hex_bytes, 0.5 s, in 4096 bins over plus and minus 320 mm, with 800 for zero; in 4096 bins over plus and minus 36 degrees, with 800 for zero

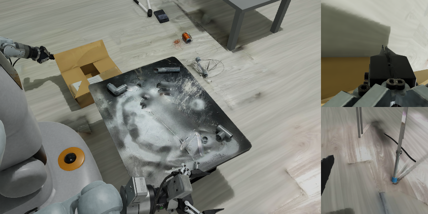R 145 648 246, 94 27 21, 22 1 -98, 92. L -586 960 1135, 53 66 53, 34 -74 58, 0. Camera 1096, 0 78 63, 100 0 0

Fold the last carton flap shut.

8008008008008008000006528217268077FB806FFF
